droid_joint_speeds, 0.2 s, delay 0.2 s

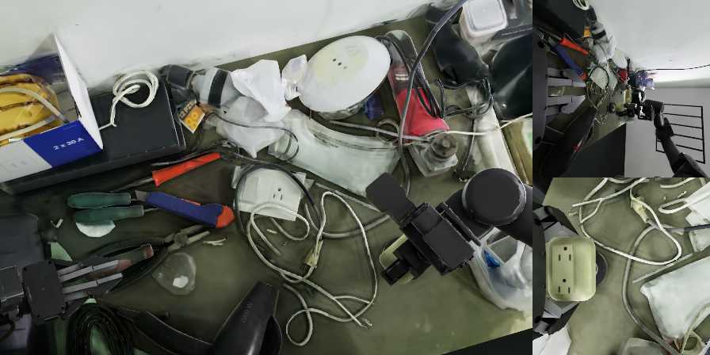R joints -39 -68 52 -117 -139 71 -71, 277 -268 57, 0 0 -100, 42 -91 0, 91. L joints -37 86 -61 -110 59 -13 -53, 361 211 202, 9 -94 -33, -100 -9 0, 15. Camera 180 17 1199, 25 -7 -96, -26 -96 0

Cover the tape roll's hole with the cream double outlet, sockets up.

[0.10, 0.03, -0.03, 0.04, 0.22, 0.00, 0.15, 0.27, 0.00, 0.00, 0.00, 0.00, 0.00, 0.00, 0.00, 0.85]
